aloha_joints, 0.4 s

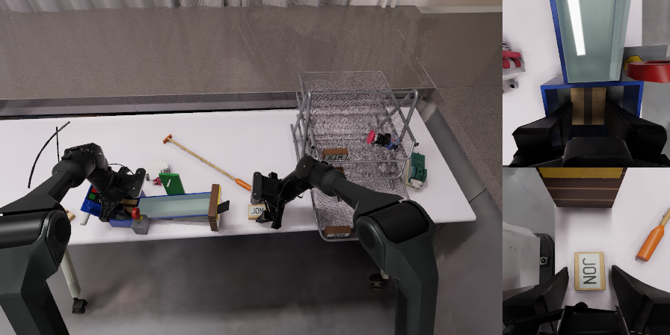R joints 18 123 -83 41 49 -97, 387 -52 22, 1 53 -85, 100 -3 -1, 60. L joints 5 124 -89 -8 62 108, 411 322 27, -1 -10 -100, -99 14 0, 42. Camera 7 -2 773, 57 -4 -82, -4 -100 1
[0.082, 2.166, -1.553, -0.139, 1.077, 1.877, 0.42, 0.310, 2.138, -1.454, 0.713, 0.861, -1.685, 0.60]

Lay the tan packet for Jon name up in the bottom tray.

[0.082, 2.166, -1.553, -0.139, 1.077, 1.877, 0.35, 0.314, 2.154, -1.455, 0.721, 0.849, -1.714, 0.60]
